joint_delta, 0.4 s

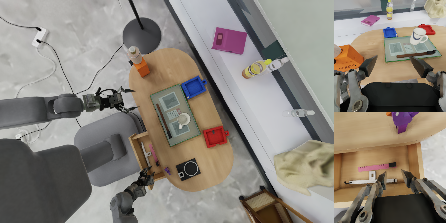R joints -26 41 -96 99 91 30 48, 178 -243 -24, 42 1 -91, 2 -100 0, 45. L joints 113 -73 -29 -123 -8 13 -2, 297 222 193, 81 -10 -58, -13 -99 -2, 88. Camera 411 54 841, 2 6 -100, 93 -37 0

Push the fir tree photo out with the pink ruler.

R498509504482508500492501
